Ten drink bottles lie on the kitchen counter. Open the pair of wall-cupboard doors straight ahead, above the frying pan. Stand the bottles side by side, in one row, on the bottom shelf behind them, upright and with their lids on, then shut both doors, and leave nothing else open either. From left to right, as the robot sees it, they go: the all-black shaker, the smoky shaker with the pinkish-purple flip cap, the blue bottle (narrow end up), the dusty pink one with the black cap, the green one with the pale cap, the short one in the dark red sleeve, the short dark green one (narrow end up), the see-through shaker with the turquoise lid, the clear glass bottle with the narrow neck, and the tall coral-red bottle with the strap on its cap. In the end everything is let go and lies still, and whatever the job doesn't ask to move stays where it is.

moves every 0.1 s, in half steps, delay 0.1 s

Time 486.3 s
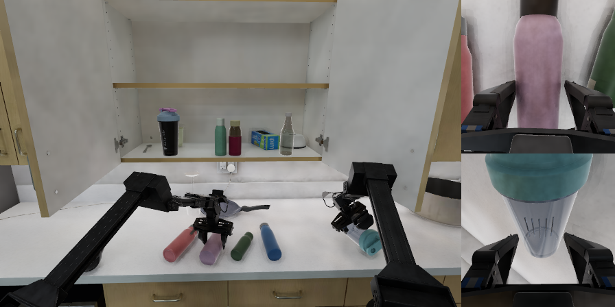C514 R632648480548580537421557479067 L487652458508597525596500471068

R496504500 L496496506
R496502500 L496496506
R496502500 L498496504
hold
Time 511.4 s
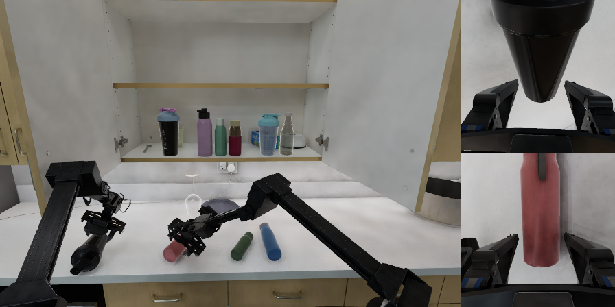C514 R450651453459571557571564471067 L368645458453587516412454489068

R500504524 L494506506
R500506524 L494508504
R502504524 L494508504
R504502522 L494506504
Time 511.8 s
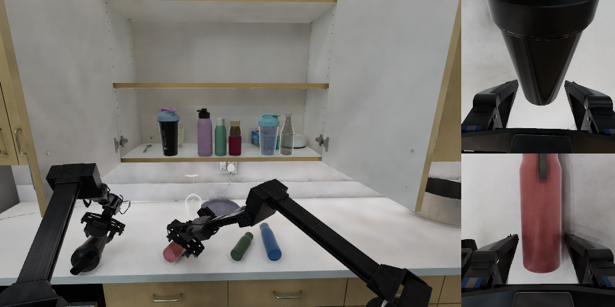C514 R448653455459571557571564471067 L367647458453587516412454489068

R505496518 L496500504
R505492518 L498498502
R507494517
R507492517
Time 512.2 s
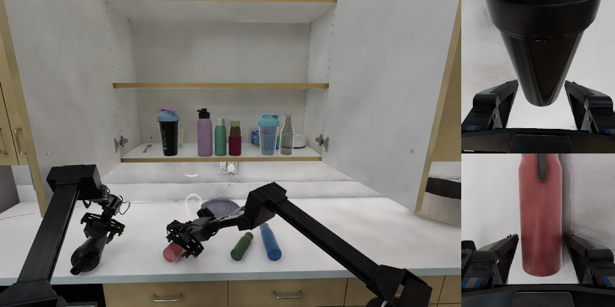C514 R448653456459571557571564471067 L366647458453587516412454489068

R507494513
R504496506
R500496504
hold
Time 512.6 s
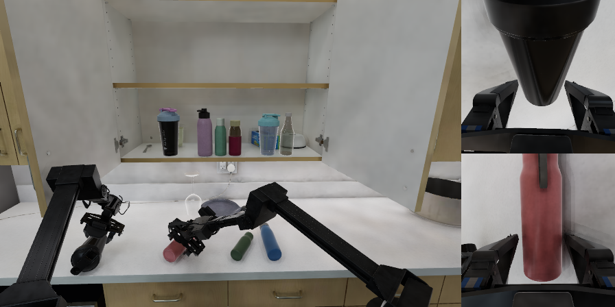C514 R449653457459571558571564471067 L366647458453587516412454489068

hold
hold
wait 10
R500500500500500500471 L502500500500500500479
R500500500500500500471 L502500502500500500479
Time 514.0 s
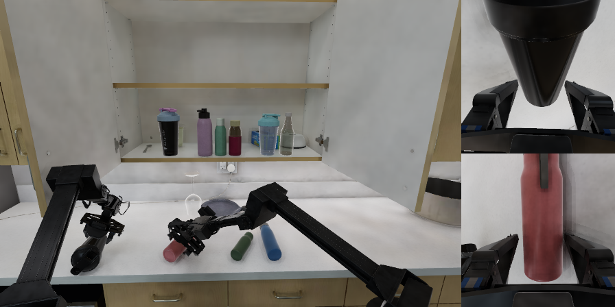C514 R449653457459571558571564471057 L366648458453587516412454489068

R500500500500500500483 L502498502500500500480
R500500500500500500484 L502500502500500500480
R500500500500500500484 L502500502500500500480
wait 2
R500490500 L500482502
R500480500 L502466502
